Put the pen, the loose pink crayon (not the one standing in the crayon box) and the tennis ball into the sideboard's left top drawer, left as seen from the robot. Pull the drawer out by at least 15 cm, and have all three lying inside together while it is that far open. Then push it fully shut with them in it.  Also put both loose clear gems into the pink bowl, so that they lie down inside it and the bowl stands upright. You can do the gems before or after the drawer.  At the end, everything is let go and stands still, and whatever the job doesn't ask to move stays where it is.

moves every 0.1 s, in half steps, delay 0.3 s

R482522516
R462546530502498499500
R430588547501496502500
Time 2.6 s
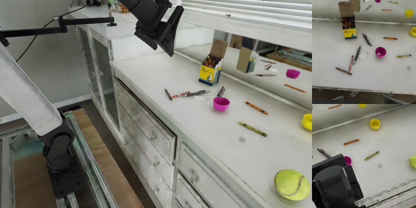C535 R506543377561567542558498419074

R410626551497498508500
R402644555494500508500
R405648552494504508500
R407644548494508505495
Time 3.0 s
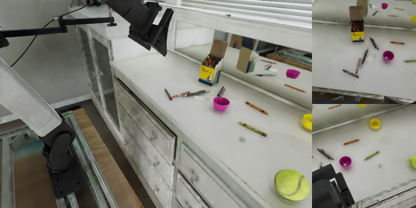C535 R497549387561562550564499423074

R410640545495510504495
R411642544496510501500
R415654542491510502500
R415660539487510503500
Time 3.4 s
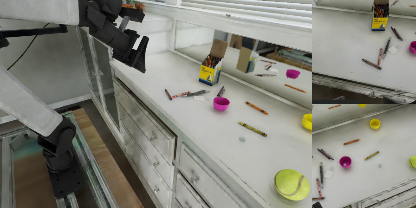C535 R479568401557561555569501428066

R416658540489510502500
R421650546492510499496
R424646549492510497500
R430640557492510497500
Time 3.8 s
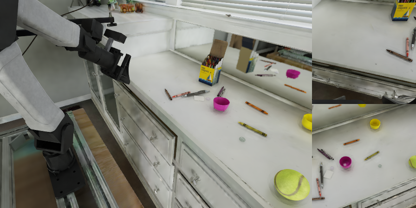C535 R463588415555559558571502430068

R435626572495510494500
R441602600505510493500
R443592612509510492500
R449590615508510491496
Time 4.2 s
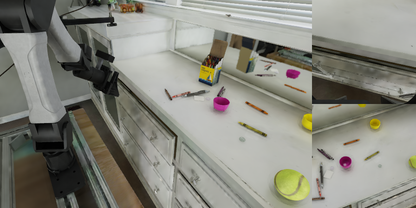C535 R449610427556561556572499430063

R453594614504510489500
R455594617504510489500
R457594616504510489500
R461594602504508489500
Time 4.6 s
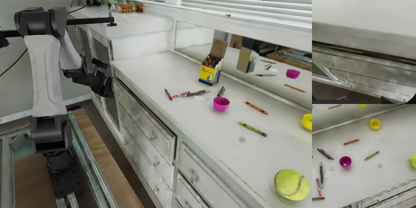C535 R438623450559555560571501429056

R463594592501508489500
R474582562497506490500
R484570540498506491500
R497552508496506493500
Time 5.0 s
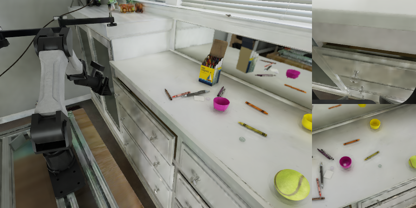C535 R430633472562549561569502428057

R502544493496504495500
R504542480492504497500
R505546478492502497500
R503546479492502497500
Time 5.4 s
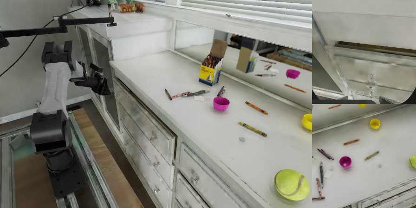C535 R427637480564546561568502427057

R505546478492502497500
R503542479492502497500
R501528486493500498500
R499512493
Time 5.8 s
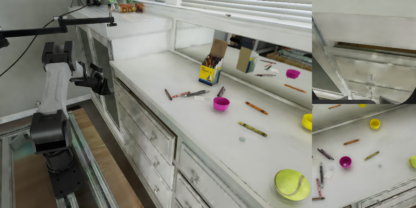C535 R427639479565547560567501426057

hold
hold
hold
R515504511500500500496
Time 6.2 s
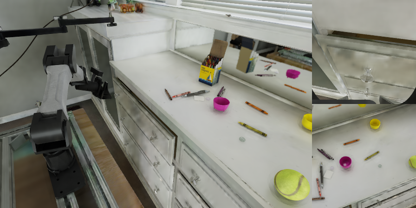C535 R428643477566548559567498426057

R531510524
R547518533500500500493
R561528535
R563528528
R554522523
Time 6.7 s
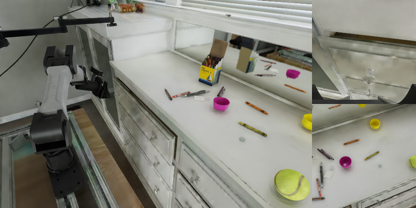C535 R428643480565547560567500426052

R531514518
R517506517
R510504512498494501460
R511504507498496501460
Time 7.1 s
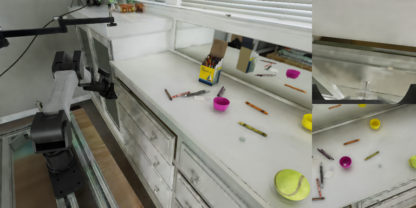C535 R436647483567547558566499425049

R509504508500496503465
R506504510501496504470
R506504510501496504470
R506504510501496504470
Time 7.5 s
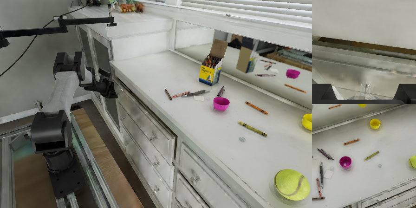C535 R437647483567547558566496425031

R482504494502498506490
R458502478
R424502454
R396504434501500507490
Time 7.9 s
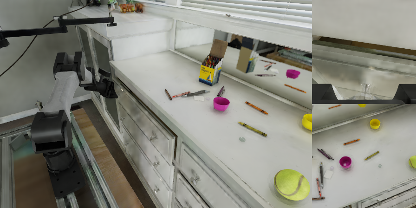C535 R437647483567547558567496426030

R366504414
R347500404
R340500402
R343500403
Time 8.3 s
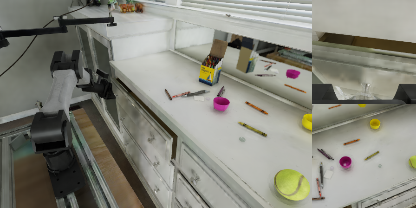C535 R430647479567546558566499425030

R355500411
R369498417504498507490
R397496438505498509490
R421496457505500512490
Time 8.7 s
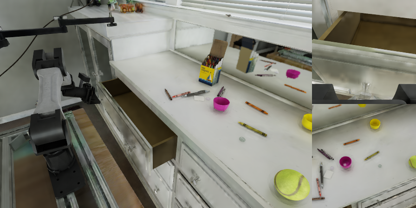C535 R409647465568545557566494425029

R455498475505502512490
R475498490505502512490
R487498498503504510490
R493498501503504510490
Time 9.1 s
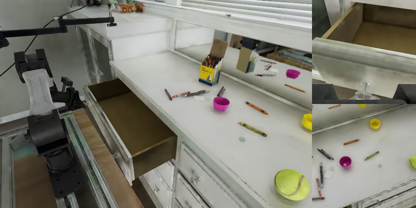C535 R394647456567545559569494427028

R491498502505504512490
R493498501505504509490
R493498501505504509490
R493498501505504509490
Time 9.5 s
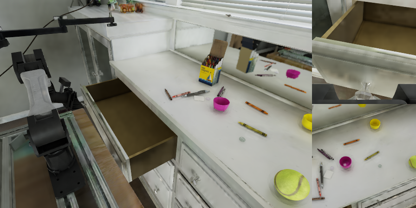C535 R394647456567546559569494427028

R493498501504502507490
R493498501
R496496501
R501496504501500504523
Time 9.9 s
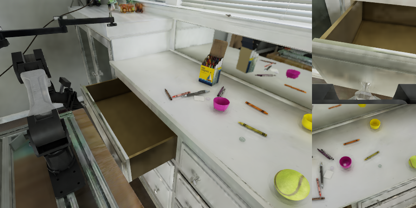C535 R394647456567546559567496426028

R508496509501500504523
R499474490501496504520
R500446463496490493500
R495400433495482485500
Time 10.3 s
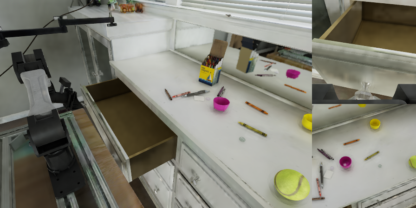C535 R392648457564548559567501426049

R480354428502476487500
R489324425504468489500
R510320428502466490500
R566346430492472488500
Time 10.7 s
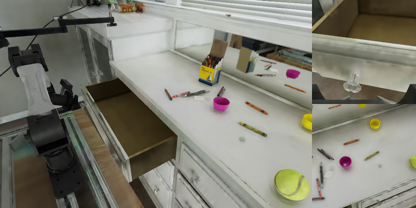C535 R394643446562552560569501428048

R610378435485480486500
R650420448478492487495
R671448459474502488495
R674460464474506491500
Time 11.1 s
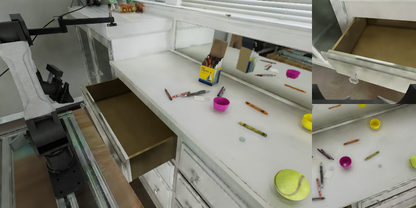C535 R396618434549553569577510437048

R669464463475504495500
R661456454476502497500
R657450447478502495500
R648444433479500494496
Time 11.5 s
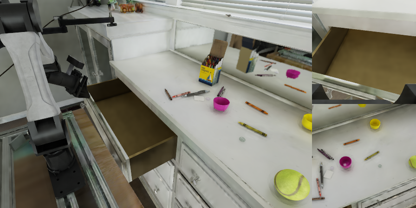C535 R424612429553562559570507429043

R643440425479500491500
R640438417479498491500
R637436414481498490500
R637438414482498492500
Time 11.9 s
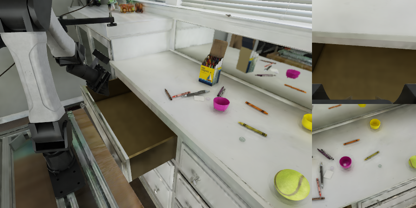C535 R448603422554569549562508422036

R638440416481498490500
R644450432479500491496
R653450454481500493500
R662448490486500493500
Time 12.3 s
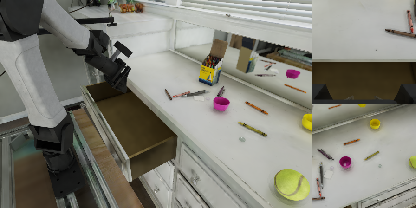C535 R471593410555572542553508416037

R667462510485500495500
R662484517479500497500
R660494518477502498500
R663492521480504498500
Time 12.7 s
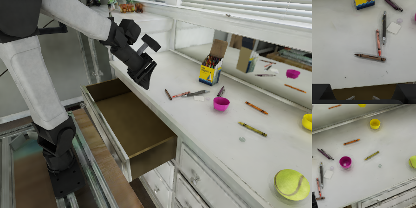C535 R497586406557575534543509410032

R667488520482506497500
R655502518483506496496
R641518514482504494500
R598538503482498494500
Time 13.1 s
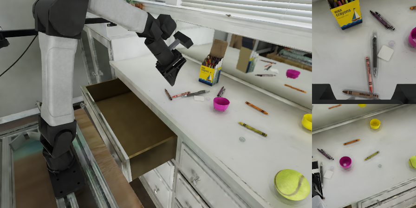C535 R522585412554580526534507406032

R566548497482494492500
R536534487481490493500
R528514487484490490500
R527500485485490489500
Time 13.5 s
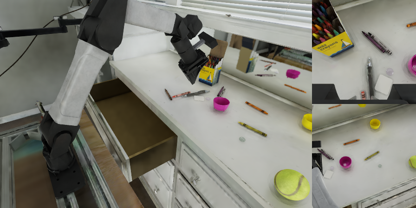C535 R538590416554581521527507404027

R524498482485490489500
R524498482484490487500
R526498481484490487500
R523498483484492490500
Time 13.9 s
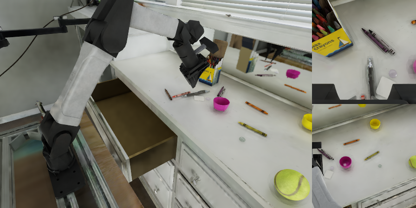C535 R538592417553582522528507404027

R518502484486494493500
R510506487489494496500
R500510487492496499500
R496510493493498501500
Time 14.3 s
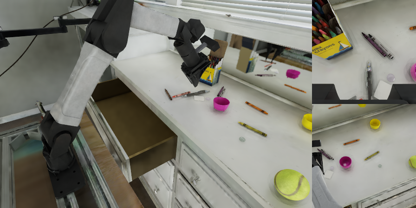C535 R541590416556580521531503405027

R495510497
R493510498
R496504501
R497500503
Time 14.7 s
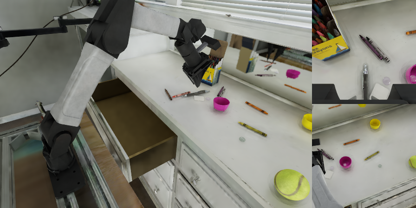C535 R542591415557580519532499405027

R495500504
R497500503
R497500503
R497500503
R497500503
R497500503
hold
R508504503
R517508504503498500500
R525514508
R529514509503496500500
R532510507
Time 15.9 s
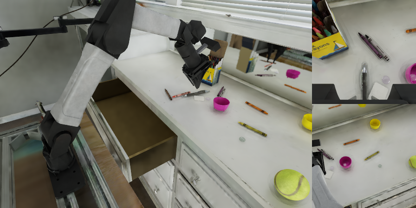C535 R542592415556581518532498405027

R529508507
R525506505
R522506507
R521506506
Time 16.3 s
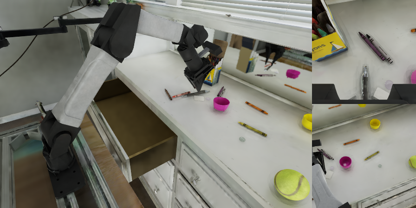C535 R545596415555582518533499406027

R521506506505498496500
R520504504
R517506501
R513508500
